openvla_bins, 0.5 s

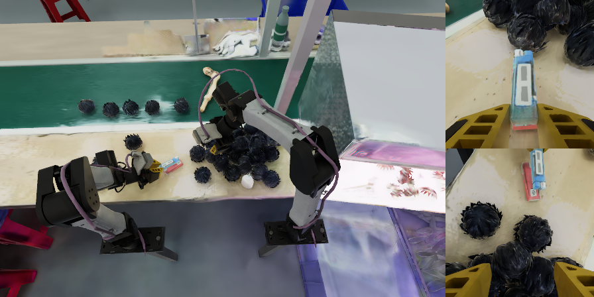R -46 -19 816, -55 49 68, -48 -85 22, 48. L -241 72 888, 79 -21 57, 53 71 -46, 20. Camera 865, 0 -49 -87

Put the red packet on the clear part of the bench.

128 128 128 128 128 128 130 133 135 134 127 128 126 20
